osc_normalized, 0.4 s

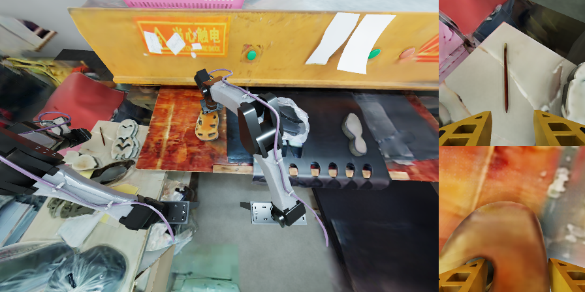R 504 47 163, 40 6 -92, 28 -96 6, 46. L 345 703 151, 62 35 -70, 50 -87 1, 30. Camera 48 0 704, 40 0 -92, 1 -100 0

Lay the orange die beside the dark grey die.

[-0.003, -0.023, -0.058, -0.034, 0.020, 0.001, 0.94, -0.026, -0.040, 0.277, 0.045, -0.016, 0.003, 0.36]
